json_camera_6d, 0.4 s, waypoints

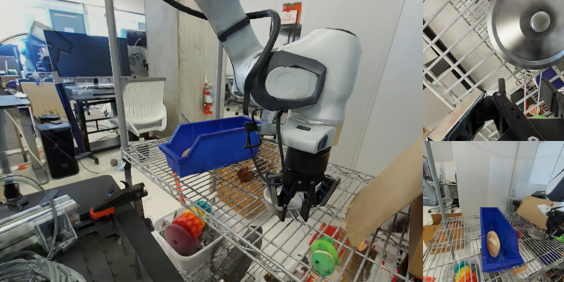R 171 156 455, -6 94 34, 100 4 8, 44. Camera 333, 3 -94 -35
{"arm": {"position": [0.171, 0.156, 0.455], "rotation": [-0.061, -0.340, 0.938, 0.996, 0.038, 0.079], "gripper": 0.044}}

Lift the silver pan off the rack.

{"arm": {"position": [0.181, 0.164, 0.459], "rotation": [-0.090, -0.347, 0.933, 0.995, -0.001, 0.096], "gripper": 0.045}}
